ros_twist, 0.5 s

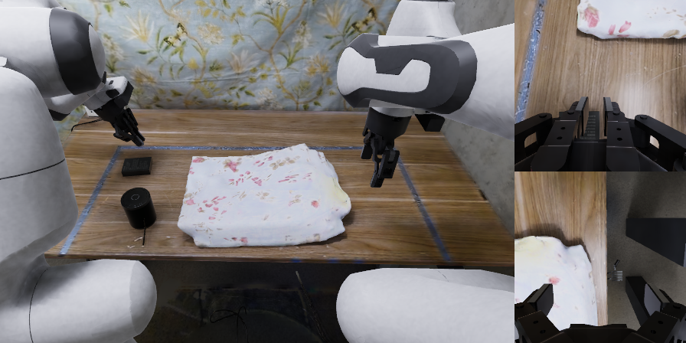R 323 -256 302, -3 1 -100, -100 3 3, 85. L 616 358 155, 6 -41 -91, -99 -10 -2, 16. Camera -180 -13 766, 73 0 -68, 1 -100 1

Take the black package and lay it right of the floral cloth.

right_twist: {linear: {x: -0.001, y: 0.000, z: 0.000}, angular: {x: 0.00, y: 0.00, z: 0.00}}
right_gripper: {position: 0.085}
left_twist: {linear: {x: 0.032, y: 0.136, z: -0.088}, angular: {x: 0.07, y: 0.04, z: 0.02}}
left_gripper: {position: 0.085}
